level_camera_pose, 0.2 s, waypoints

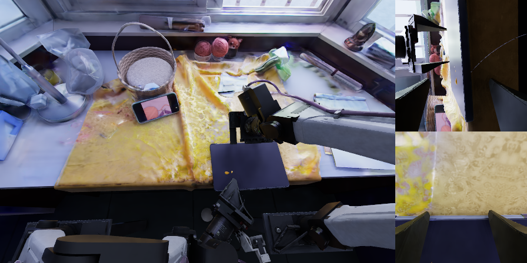R 173 524 238, -4 90 44, 100 1 6, 83. L 117 533 67, 65 20 74, -6 97 -22, 83. Camera 549, 2 89 45, 100 -2 0
R543631310496590544600501506083 L529633267565520574494597478083

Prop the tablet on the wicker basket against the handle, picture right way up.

R544632302497591541600501505082 L529633267564521574494597478082
